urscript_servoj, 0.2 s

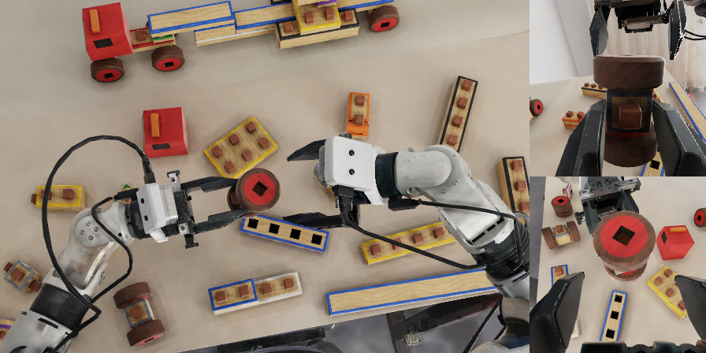R joints -61 -67 29 -10 57 37 53, 293 -41 201, 13 85 -51, 99 -11 6, 69. L joints -46 57 -45 6 -61 -18 -52, 296 26 175, 13 -99 6, -97 -14 -18, 31. Camera 70 17 929, 31 -3 -95, -10 -100 0
servoj([-1.0658, -1.1665, 0.4992, -0.1693, 0.9983, 0.6372, 0.9316]) # right
rq_move(36) # right
servoj([-0.8005, 0.9966, -0.7927, 0.1002, -1.0686, -0.3181, -0.9115]) # left
rq_move(158) # left

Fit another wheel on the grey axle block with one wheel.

servoj([-1.0668, -1.1668, 0.4990, -0.1692, 0.9986, 0.6372, 0.9316]) # right
rq_move(33) # right
servoj([-0.8400, 1.0412, -0.9419, 0.1053, -1.1437, -0.4108, -0.8645]) # left
rq_move(255) # left
